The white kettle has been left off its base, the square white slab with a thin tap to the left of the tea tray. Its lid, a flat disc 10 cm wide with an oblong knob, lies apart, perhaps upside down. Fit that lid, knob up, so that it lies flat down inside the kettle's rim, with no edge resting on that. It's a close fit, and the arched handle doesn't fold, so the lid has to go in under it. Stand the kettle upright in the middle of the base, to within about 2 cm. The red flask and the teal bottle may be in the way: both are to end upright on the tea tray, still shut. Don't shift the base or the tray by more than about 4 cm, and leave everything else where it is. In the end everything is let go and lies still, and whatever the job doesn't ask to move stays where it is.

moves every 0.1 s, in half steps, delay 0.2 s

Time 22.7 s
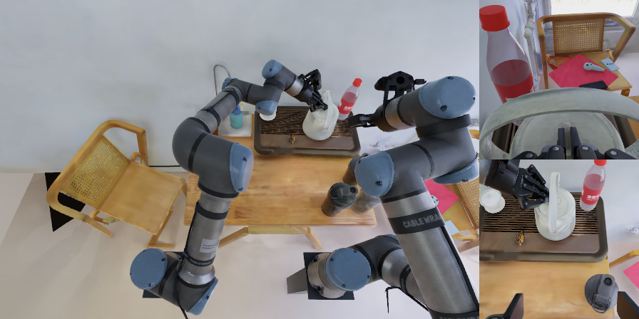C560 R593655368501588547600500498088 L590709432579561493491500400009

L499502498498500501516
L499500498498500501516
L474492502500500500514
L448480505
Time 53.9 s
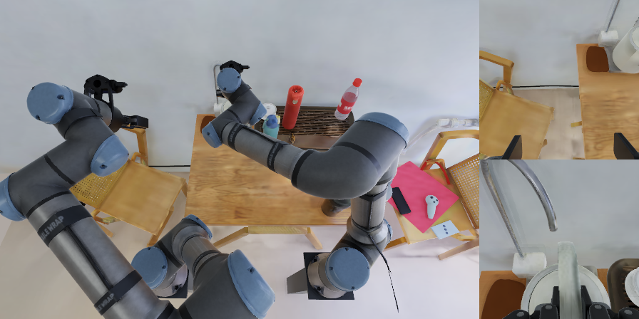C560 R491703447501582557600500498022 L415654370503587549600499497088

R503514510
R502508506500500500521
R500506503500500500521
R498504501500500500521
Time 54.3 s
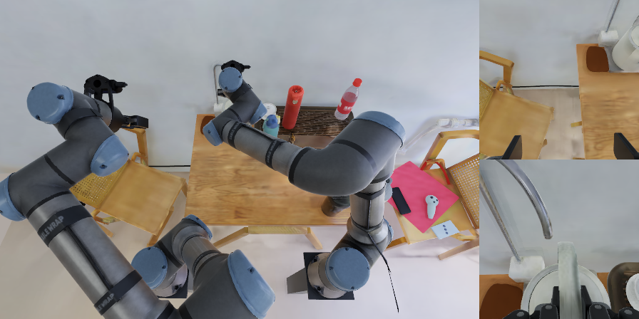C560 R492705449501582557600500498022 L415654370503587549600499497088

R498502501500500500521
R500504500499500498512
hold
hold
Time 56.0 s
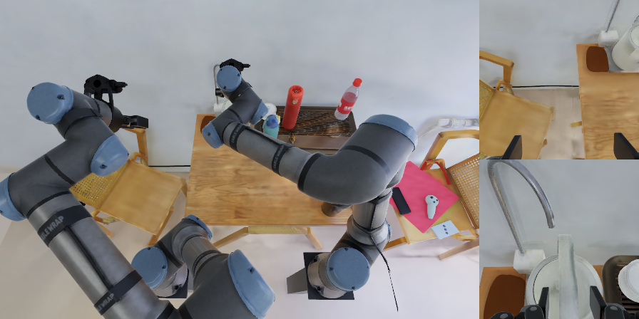C560 R491696440502582557600499498043 L415654370503587549600499497088

R500436369
R500456412
R500472444
R500484470
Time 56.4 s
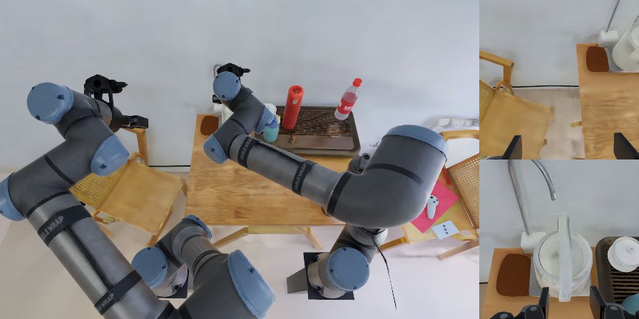C560 R491687422502582557600499498043 L415654370503587549600499497088

R501492484
R501496492
R502498496
R500500500
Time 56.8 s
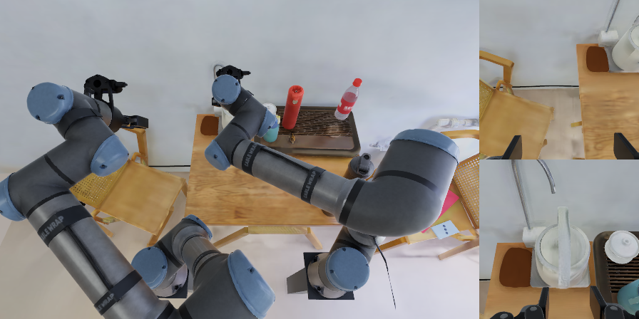C560 R491684417502582557600499498043 L415654370503587549600499497088

hold
hold
hold
hold
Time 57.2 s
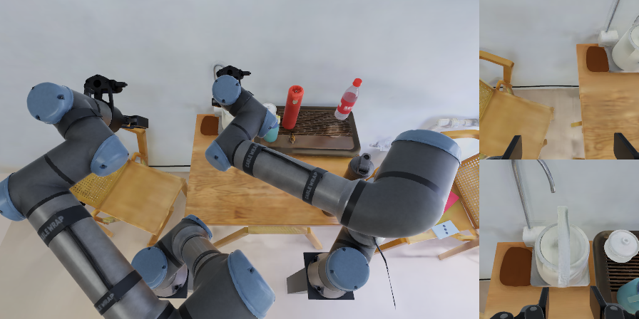C560 R491684417502582557600500498043 L415654370503587549600499497088

hold
hold
hold
hold
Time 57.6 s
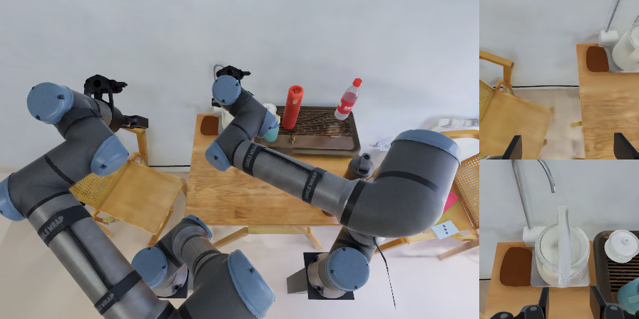C560 R491684417502582557600500498043 L415654370503587549600499497088

hold
hold
hold
hold
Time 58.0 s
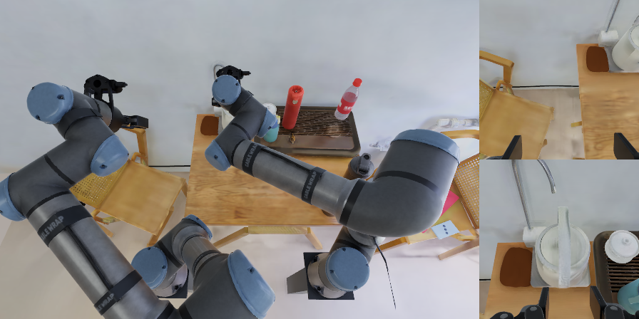C560 R491684417502582557600500498043 L415654370503587549600499497088

hold
hold
hold
hold
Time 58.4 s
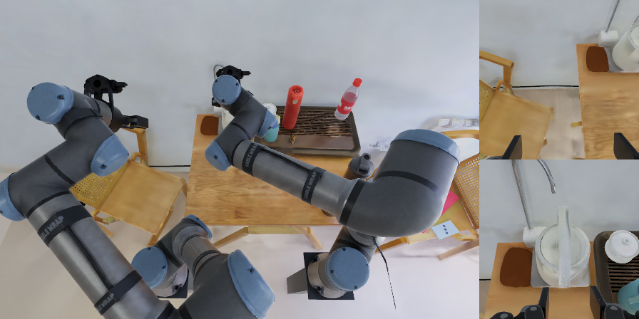C560 R491684417502582557600500498043 L415654370503587549600499497088

done
